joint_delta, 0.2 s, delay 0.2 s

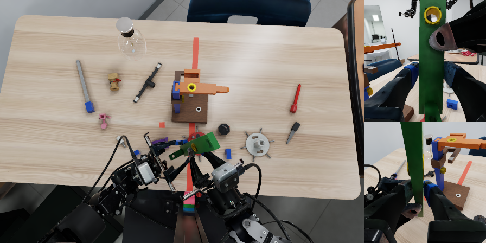R joints -23 37 -48 117 22 -20 15, 201 -6 218, 82 55 -14, 53 -83 -19, 12. L joints 5 -28 41 70 4 -15 -66, 201 6 187, 45 -83 33, -85 -51 -13, 32. Camera 143 19 762, 22 1 -98, 6 -100 0

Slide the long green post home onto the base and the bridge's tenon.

R500501501503501499497488 L499501501497501500495515
